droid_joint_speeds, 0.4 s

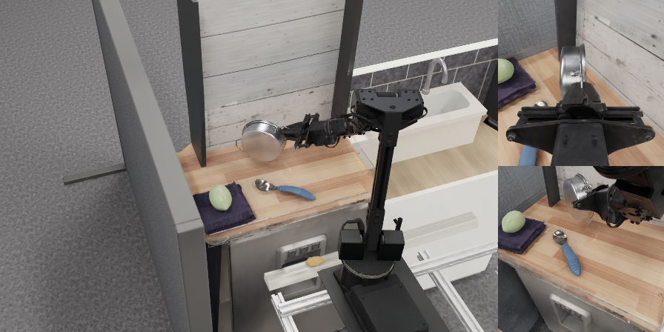R joints -20 8 40 85 61 43, 328 21 110, 56 71 -44, 80 -60 5, 3. Camera -561 416 978, 67 -23 -71, -33 -95 0

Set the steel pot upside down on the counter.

[-0.18, -0.05, 0.04, -0.02, 0.01, 1.55, 1.00]
